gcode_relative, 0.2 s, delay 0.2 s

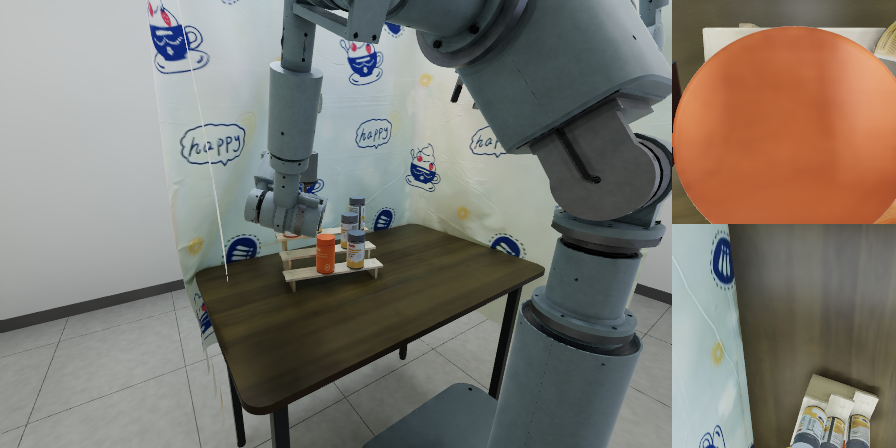R 378 -385 530, 30 4 -95, -95 4 -30, 88. L 505 221 205, 15 -3 -99, -24 -97 0, 68. Camera -303 570 430, 81 -51 -30, -54 -84 0

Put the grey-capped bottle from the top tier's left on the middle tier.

T1 G91 G1 X0.0 Y0.0 Z0.0 A0.0 B0.0 C0.0 S87.0
T2 G91 G1 X-0.4 Y1.1 Z16.5 A0.0 B0.1 C0.1 S68.3
